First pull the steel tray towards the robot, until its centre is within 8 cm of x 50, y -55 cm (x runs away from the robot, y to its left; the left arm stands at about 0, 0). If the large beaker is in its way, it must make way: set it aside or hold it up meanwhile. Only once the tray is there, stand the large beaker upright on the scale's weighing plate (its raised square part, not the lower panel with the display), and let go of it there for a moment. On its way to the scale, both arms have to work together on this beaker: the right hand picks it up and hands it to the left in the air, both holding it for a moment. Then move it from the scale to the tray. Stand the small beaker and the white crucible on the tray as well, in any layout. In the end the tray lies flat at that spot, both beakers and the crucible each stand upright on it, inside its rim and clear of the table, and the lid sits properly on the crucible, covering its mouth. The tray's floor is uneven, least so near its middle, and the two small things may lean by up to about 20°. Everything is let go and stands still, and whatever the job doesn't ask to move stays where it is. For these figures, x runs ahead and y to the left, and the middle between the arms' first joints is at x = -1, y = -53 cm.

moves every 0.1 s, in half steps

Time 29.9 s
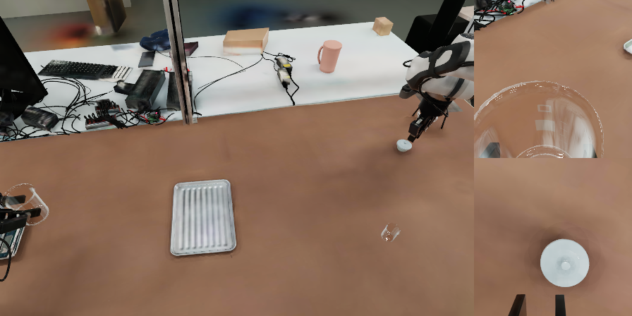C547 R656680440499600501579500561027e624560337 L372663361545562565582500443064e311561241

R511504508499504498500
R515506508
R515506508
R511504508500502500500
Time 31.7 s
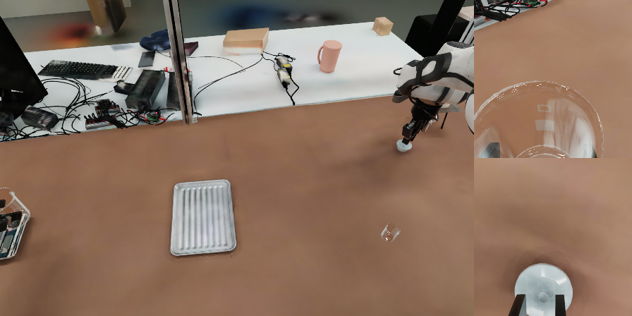C547 R658690446502600499581499559027e624569343 L358665359540561568586500449064e305566232

R499522507 L438512494500494500490
R499510503 L433512493500492500490
R497504504 L434510490501492502490
R497500504501500502473 L439508492500494500490
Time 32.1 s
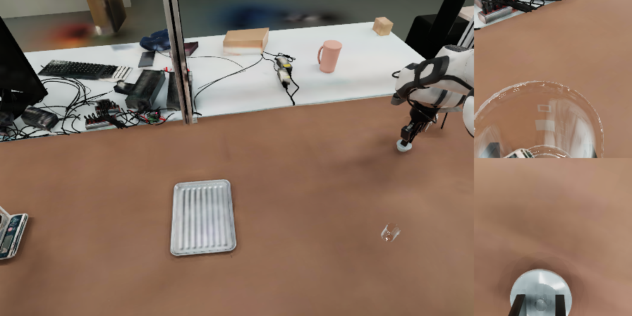C547 R658692446501600500581499559025e625571344 L344667357536561570589500454064e301573222

R498500501501500502473 L435510494500494500490
R500502500501500502477 L434512492500494500490e485540451
R498502501501500502486 L436512491500492500490
R498486501501500502492 L440510494498492501490
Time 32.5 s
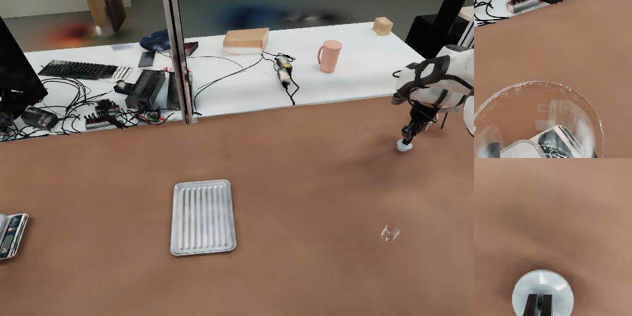C547 R658692447501600500581499559008e625571344 L330669355532561572591500460064e298581212

R498470501501500502492 L436510495500494500490
R483468511500500500492 L443522494500494500490e490544469
R470480520 L449532493500494500490
R457500534 L476546497
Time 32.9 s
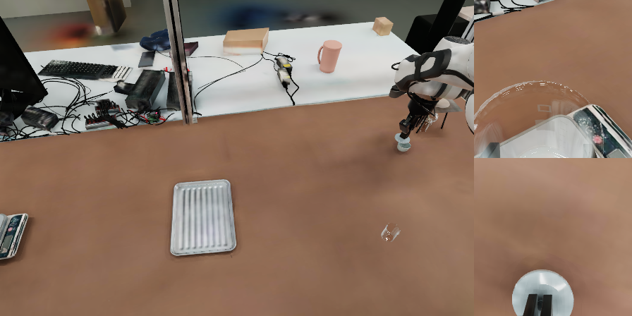C547 R653687450500600500581500559008e624570344 L318674353528561574593500464064e297588206

R455506540 L496550505
R464514535 L506542508
R468524529 L500530504
R483540516 L496514500
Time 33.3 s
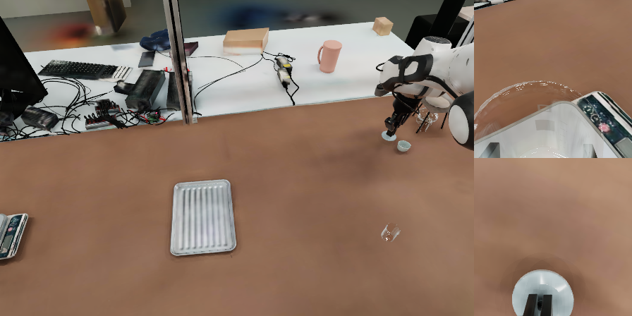C547 R645691456501600500581500559008e622577347 L318681354528561574593500464064e295590210

R497548506 L500506500
R504534503 L501504502500502500524
R502522504 L501502502500502500524
R497506504 L500502500500500500524
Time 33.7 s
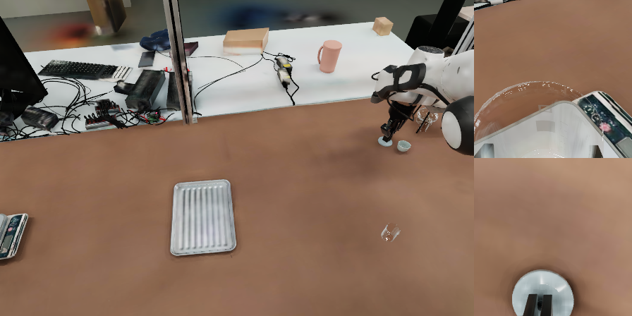C547 R645698456501600500581499559008e623581349 L318681354529561574593500464072e295591210

L501502497500500500516
R501502502501500502519 L502500495500500500506
R501502502501500502519 L499496494
R500502500500500500518 L497496495
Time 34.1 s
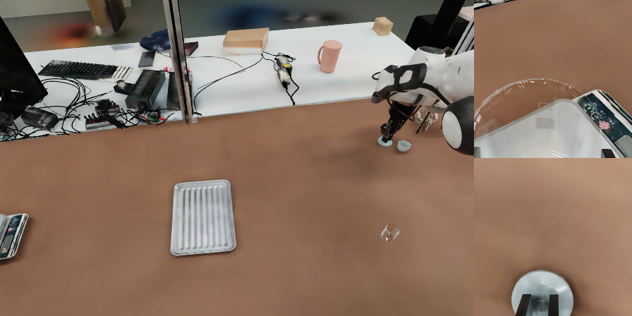C547 R645698457500600500581500558018e623581349 L318681354528561574593501464088e295591209

R500500500500500500509 L500498496
R498472501
R503448501
R509432491499500498531
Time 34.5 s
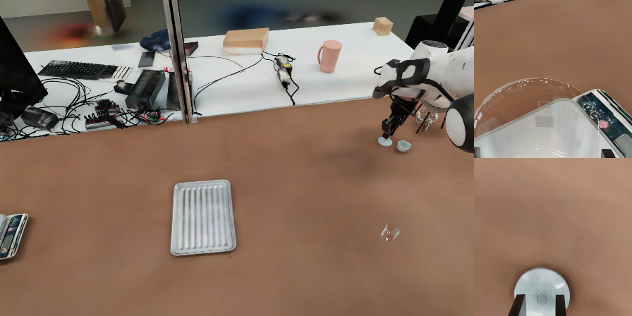C547 R645691457500600501581500559029e623578348 L318681353528561574593500464088e295591208

R515438481499500498531
R529466464499500498528
R538482457498500501519
R530494471500500500510
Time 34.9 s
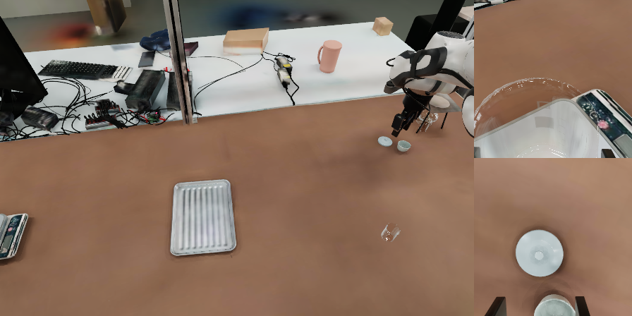C547 R651684451501600500581500558057e624570344 L318681353528561574593500464088e295591208

R522496477
R519498476
R527498470
R521494480
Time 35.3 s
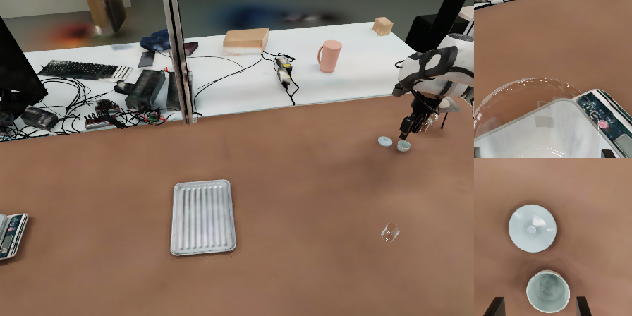C547 R656684447501600500581499558058e625567342 L318681353528561574593500464088e295591208

R512496484
R511498487
R515498485
R513496486
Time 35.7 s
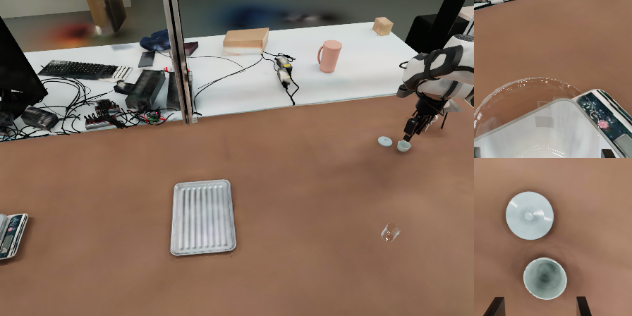C547 R658683445501600500581499558058e626565341 L318681353528561574593500464088e295591208

R510498485
R510498488
R510498488
R505498493
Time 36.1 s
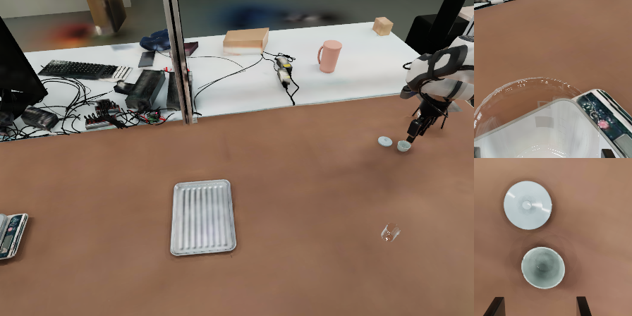C547 R660683443501600500581499558058e627564340 L318681353528561574593500464088e295591208

R503498496
hold
hold
R493522508 L500502504
R485542519 L502504508
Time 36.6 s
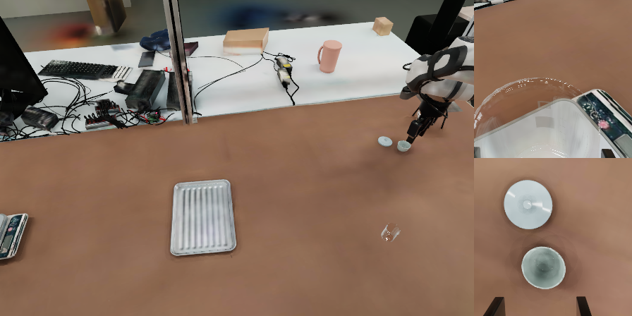C547 R659685443501600500581499559058e627565341 L318681353529561574593500464088e295591209

R483564523 L501504506500500500460
R490566519 L500502504500500500460
R498546508 L500500500500500500460
R500530504 L500500500500500500460
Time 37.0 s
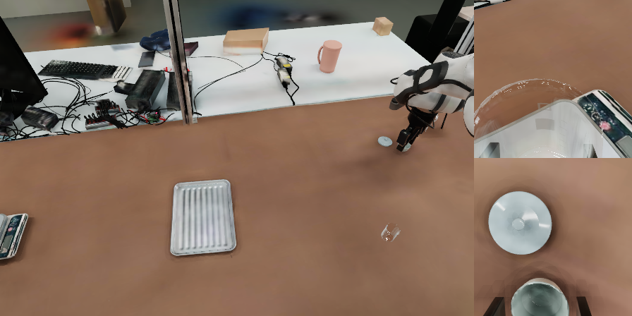C547 R658697446501600500581499559058e626572345 L318681354529561574593500463064e295591210

R498510501 L500500500500500500460
R498504501 L500500500500500500460
R499500503501500502460 L504472500500500500460
R498500501499500503460 L509442500
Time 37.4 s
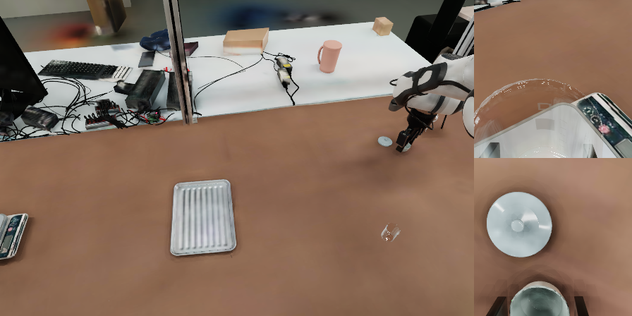C547 R657698446501600500581499559050e626573346 L319678355529561574593501463064e295590209

R498492501499500503460 L524426503
R500482500500500500460 L535434502497502499490
R500478500500500500460 L543442509499506498490e512466498
R485462490500502500460 L551460511500510500490
